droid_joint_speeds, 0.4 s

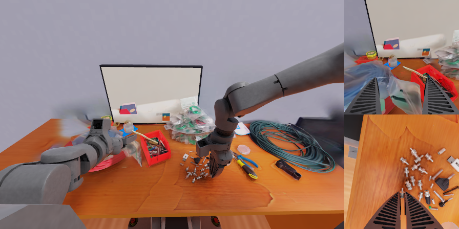R joints 27 -42 -133 -121 42 -47 39, 161 -167 30, 0 0 -100, 98 22 0, 10. L joints 104 1 -5 -160 -3 79 -3, 252 247 171, 88 -1 -48, 0 -100 1, 119. Base. Camera -240 24 575, 86 -1 -50, -1 -100 1

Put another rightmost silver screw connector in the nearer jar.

[0.35, -0.14, -0.14, 0.21, -0.20, 0.34, 0.49, 0.95, 0.00, 0.00, 0.00, 0.00, 0.00, 0.00, 0.00, 0.01, 0.000, 0.000, 0.000]
